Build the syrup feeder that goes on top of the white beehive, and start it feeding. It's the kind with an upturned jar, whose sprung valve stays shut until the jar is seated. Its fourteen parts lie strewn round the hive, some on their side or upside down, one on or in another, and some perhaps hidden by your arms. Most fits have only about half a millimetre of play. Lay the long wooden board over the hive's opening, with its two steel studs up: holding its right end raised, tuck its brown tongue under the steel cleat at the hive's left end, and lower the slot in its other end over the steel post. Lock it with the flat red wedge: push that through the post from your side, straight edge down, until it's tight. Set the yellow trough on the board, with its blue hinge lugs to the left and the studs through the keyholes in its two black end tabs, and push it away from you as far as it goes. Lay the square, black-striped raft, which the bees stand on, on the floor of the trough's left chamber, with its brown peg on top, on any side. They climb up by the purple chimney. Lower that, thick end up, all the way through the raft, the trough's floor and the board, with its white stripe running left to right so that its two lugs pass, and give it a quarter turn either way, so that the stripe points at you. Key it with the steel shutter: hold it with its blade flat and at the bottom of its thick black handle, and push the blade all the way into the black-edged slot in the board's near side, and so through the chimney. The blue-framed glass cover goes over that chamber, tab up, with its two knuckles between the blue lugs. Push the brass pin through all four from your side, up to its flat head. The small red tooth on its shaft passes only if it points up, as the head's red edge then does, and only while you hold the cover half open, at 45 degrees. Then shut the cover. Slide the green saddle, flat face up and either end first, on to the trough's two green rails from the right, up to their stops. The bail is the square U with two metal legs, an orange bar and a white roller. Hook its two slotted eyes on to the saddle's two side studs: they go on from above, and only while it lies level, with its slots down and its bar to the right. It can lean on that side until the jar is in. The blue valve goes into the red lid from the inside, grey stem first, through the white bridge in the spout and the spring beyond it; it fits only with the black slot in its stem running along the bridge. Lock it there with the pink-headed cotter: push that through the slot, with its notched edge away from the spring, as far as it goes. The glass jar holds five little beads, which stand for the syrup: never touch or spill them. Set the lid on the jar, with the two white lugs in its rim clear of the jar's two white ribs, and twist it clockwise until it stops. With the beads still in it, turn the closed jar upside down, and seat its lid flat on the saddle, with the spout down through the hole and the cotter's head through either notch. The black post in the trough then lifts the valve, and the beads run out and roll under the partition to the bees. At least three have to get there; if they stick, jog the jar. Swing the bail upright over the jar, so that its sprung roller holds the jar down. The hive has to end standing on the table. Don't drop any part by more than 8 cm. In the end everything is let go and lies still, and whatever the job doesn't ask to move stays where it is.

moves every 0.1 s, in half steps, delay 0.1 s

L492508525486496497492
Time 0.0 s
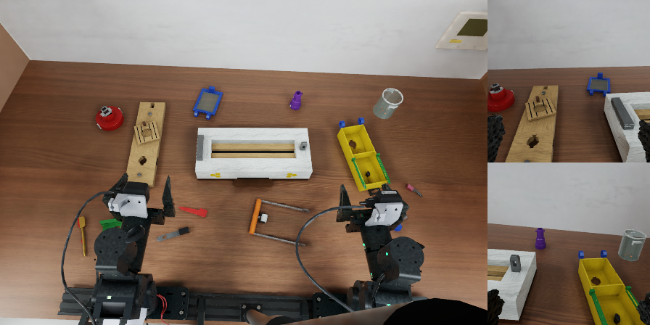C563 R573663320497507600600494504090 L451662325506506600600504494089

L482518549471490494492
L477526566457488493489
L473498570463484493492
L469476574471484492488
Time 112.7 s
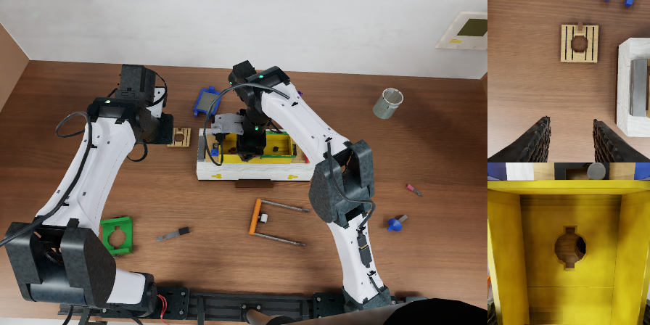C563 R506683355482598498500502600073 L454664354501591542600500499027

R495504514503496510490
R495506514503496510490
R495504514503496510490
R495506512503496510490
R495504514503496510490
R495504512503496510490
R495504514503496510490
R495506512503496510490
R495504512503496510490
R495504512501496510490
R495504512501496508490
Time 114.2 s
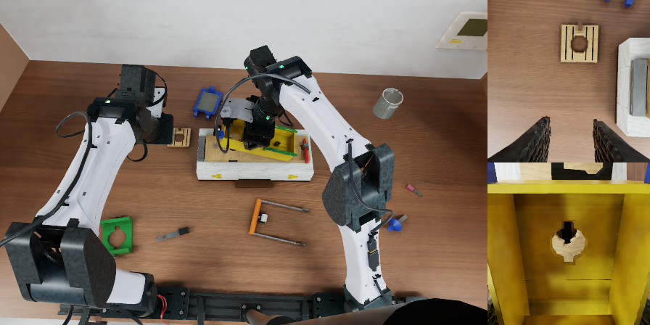C563 R508673358471596505508497600073 L454664354501591542600500499027

R500500500500500500490
hold
R498504500
R494514496500494496490
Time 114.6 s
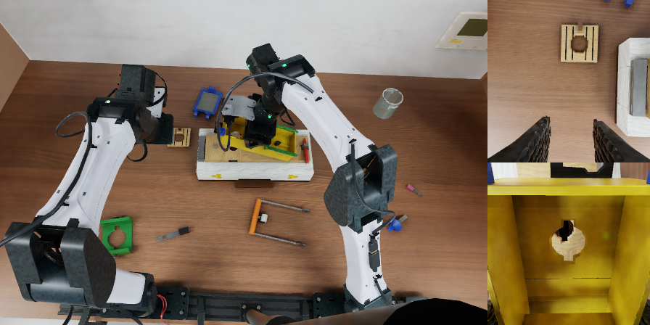C563 R509671359470595507511496599073 L454664354501591542600500499027

R485526493498490496490
R481530493498490496490
R481530493498490496490
R479538489495486488490
R475546486495484480490
R473554484494482474490
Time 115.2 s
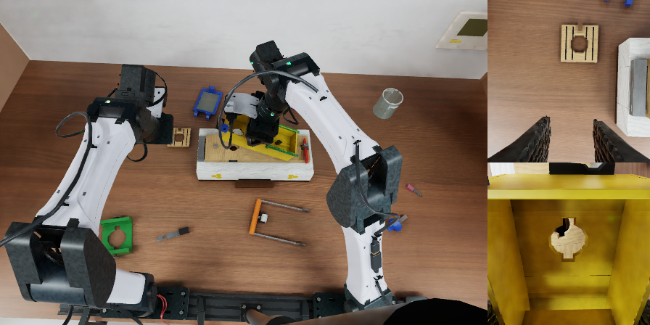C563 R510669359471595509512494599073 L454664354501591542600500499027

R470576478490482469490
R494626466473490456490
R512648471467496454490
R517654483465500460490
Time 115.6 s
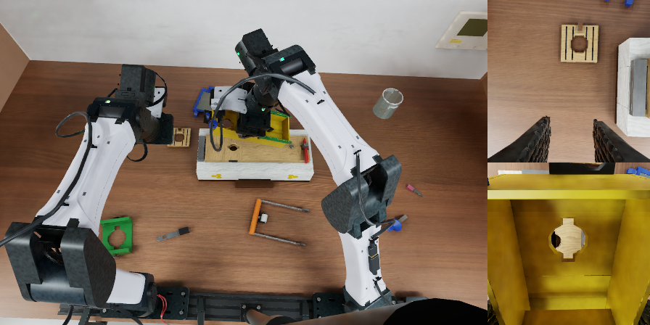C563 R504658359470594519502481598073 L454664354501591542600500499027

R517662485463502463490
R517664483461504465490
R515664483459504467490
R513664481459504467490
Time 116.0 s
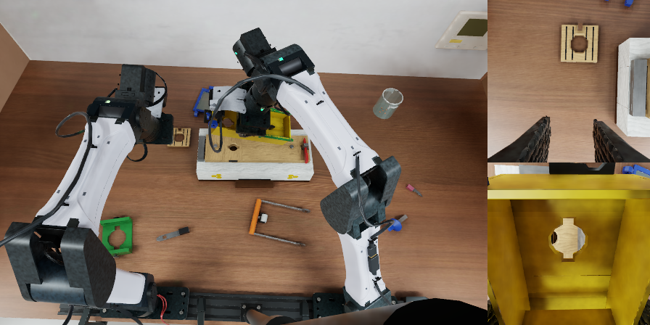C563 R504658359473594520501479598073 L454664354501591542600500499027

R511656483462504469490
R505642484468500468490
R503620484474498468490
R501594488482496469490
